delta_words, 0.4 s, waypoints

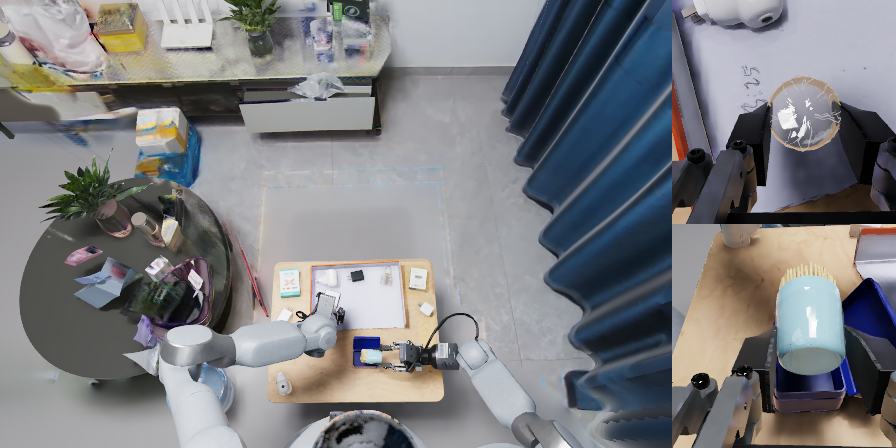R 94 1462 250, -91 40 7, 8 0 100, 40. L -35 1485 411, 13 87 48, 97 -1 -25, 40. Camera 1535, -2 90 43, 100 2 0

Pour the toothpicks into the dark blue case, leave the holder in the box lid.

R right 1 down 1 near 1 tipaway 0 close 40 L left 1 down 19 tipaway 0 close 40
